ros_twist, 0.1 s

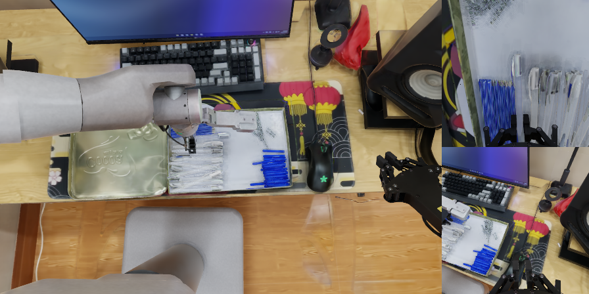R 251 -439 276, 74 28 -61, 36 -93 1, 9. L 373 -91 21, 7 -1 -100, -100 -4 -7, 9. Camera 164 -166 768, 23 0 -97, -2 -100 -1

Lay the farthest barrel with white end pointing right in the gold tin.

right_twist: {linear: {x: 0.000, y: 0.000, z: 0.000}, angular: {x: 0.00, y: 0.00, z: 0.00}}
right_gripper: {position: 0.008}
left_twist: {linear: {x: 0.022, y: -0.014, z: -0.005}, angular: {x: -0.01, y: -0.36, z: 0.00}}
left_gripper: {position: 0.011}
